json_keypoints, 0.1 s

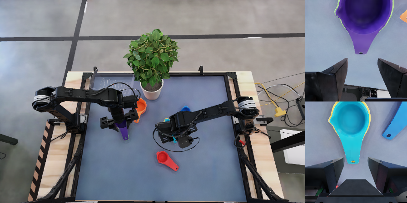R -46 -87 68, 2 0 -100, 35 -94 1, 46. L -23 192 105, -38 -10 -92, 29 -96 -1, 46. Camera -292 27 1025, 42 1 -91, 1 -100 -1
{"right": {"points": [-47.8, -86.6, 188.2, -57.1, -56.0, 67.9, -34.0, -118.1, 68.5]}, "left": {"points": [22.3, 204.1, 216.0, -13.3, 160.5, 105.0, -32.1, 223.6, 105.8]}}

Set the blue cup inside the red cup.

{"right": {"points": [-48.7, -112.7, 210.9, -50.8, -81.9, 90.2, -32.4, -145.6, 91.9]}, "left": {"points": [22.3, 204.3, 216.0, -13.2, 160.5, 105.0, -32.1, 223.9, 105.8]}}
